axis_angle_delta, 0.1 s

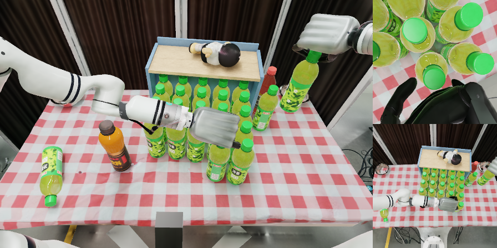R 518 -328 366, 19 -12 -97, 54 84 0, 29, tips -33 98 110, -52 121 132, -44 85 76, -55 85 60, -71 83 44. L 346 -95 215, 14 -16 -98, -39 -92 9, 45, tips 30 93 118, 50 129 136, 51 84 90, 60 82 69, 72 87 49. Camera -20 -15 704, 64 3 -76, 5 -100 0

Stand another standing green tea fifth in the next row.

right position: -3.2 4.8 2.7; rotation: 0.00 0.00 1.00 10.0; gripper: 0.0; thumb: 0.0 0.0 0.0; index: 0.0 0.0 0.0
left position: -0.8 4.4 1.5; rotation: 0.46 0.04 0.89 3.4; gripper: 5.2; thumb: 0.0 0.1 -0.1; index: 0.0 -0.1 0.0
